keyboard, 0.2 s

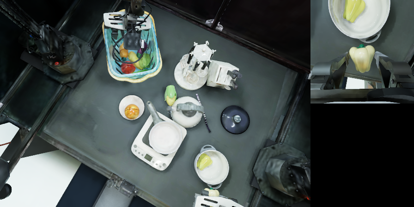R 185 615 -176, 0 100 0, 96 0 -27, 49. L -117 600 376, -32 95 -7, 93 32 16, 44. Camera 707, 1 98 20, 100 -1 0

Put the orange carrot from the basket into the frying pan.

R> d8 f2 w37 q13 x43 L> a3 f28 s3
